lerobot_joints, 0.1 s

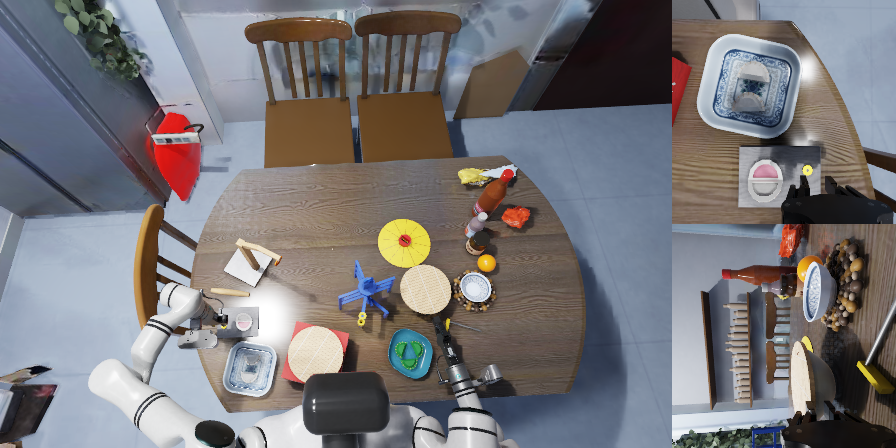R joints -17 109 -121 -31 11 -74 104, 285 -311 66, 97 20 -11, -11 -3 -99, 18. L joints -32 -70 122 76 106 77 -21, 318 361 74, 0 0 -100, 2 100 0, 27. Camera 71 -10 1302, 42 -1 -91, -5 -100 -2
{"right_j1.pos": -17.1, "right_j2.pos": 109.0, "right_j3.pos": -120.9, "right_j4.pos": -31.4, "right_j5.pos": 11.2, "right_j6.pos": -74.3, "right_j7.pos": 103.6, "right_grip.pos": 28, "left_j1.pos": -32.3, "left_j2.pos": -70.2, "left_j3.pos": 122.2, "left_j4.pos": 75.5, "left_j5.pos": 106.3, "left_j6.pos": 77.3, "left_j7.pos": -20.7, "left_grip.pos": 43}

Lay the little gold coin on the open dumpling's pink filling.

{"right_j1.pos": -17.1, "right_j2.pos": 109.0, "right_j3.pos": -120.9, "right_j4.pos": -31.4, "right_j5.pos": 11.2, "right_j6.pos": -74.3, "right_j7.pos": 103.6, "right_grip.pos": 28, "left_j1.pos": -32.2, "left_j2.pos": -71.5, "left_j3.pos": 122.6, "left_j4.pos": 74.1, "left_j5.pos": 107.1, "left_j6.pos": 76.4, "left_j7.pos": -20.0, "left_grip.pos": 42}
